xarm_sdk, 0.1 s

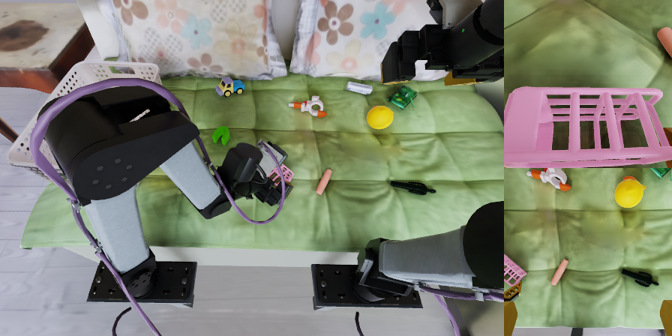R 278 -276 310, 45 0 -89, 0 -100 0, 93. L 270 -48 15, 59 -59 -55, -71 -70 0, 92. Camera -83 1 570, 55 1 -83, 2 -100 0
right.set_servo_cartesian([277.8, -276.3, 310.4, -179.9, -27.0, -0.3])
right.set_gripper_position(850)
left.set_servo_cartesian([270.5, -48.3, 14.5, -179.9, -56.6, -45.5])
left.set_gripper_position(845)

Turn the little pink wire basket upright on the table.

right.set_servo_cartesian([277.8, -276.3, 310.4, -179.8, -27.0, -0.3])
left.set_servo_cartesian([273.8, -48.8, 29.1, -179.1, -60.9, -45.7])
left.set_gripper_position(850)
